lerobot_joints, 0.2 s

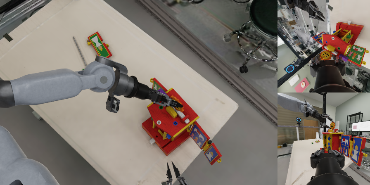R joints -60 63 -18 92 18 12 -20, 377 127 123, 47 88 -9, 88 -47 0, 16. L joints 53 -10 -4 -105 59 -29 -1, 505 250 257, 57 -59 -57, 5 71 -70, 64. Camera 106 -6 1335, 28 31 -91, 74 -67 0
{"right_j1.pos": -59.8, "right_j2.pos": 62.7, "right_j3.pos": -18.3, "right_j4.pos": 92.0, "right_j5.pos": 17.8, "right_j6.pos": 12.4, "right_j7.pos": -20.3, "right_grip.pos": 18, "left_j1.pos": 53.2, "left_j2.pos": -9.8, "left_j3.pos": -3.9, "left_j4.pos": -105.5, "left_j5.pos": 58.5, "left_j6.pos": -28.6, "left_j7.pos": -0.5, "left_grip.pos": 72}

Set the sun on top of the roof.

{"right_j1.pos": -59.8, "right_j2.pos": 62.7, "right_j3.pos": -18.3, "right_j4.pos": 92.0, "right_j5.pos": 17.8, "right_j6.pos": 12.4, "right_j7.pos": -20.3, "right_grip.pos": 17, "left_j1.pos": 53.2, "left_j2.pos": -10.5, "left_j3.pos": -3.8, "left_j4.pos": -105.2, "left_j5.pos": 59.0, "left_j6.pos": -28.7, "left_j7.pos": -0.4, "left_grip.pos": 50}
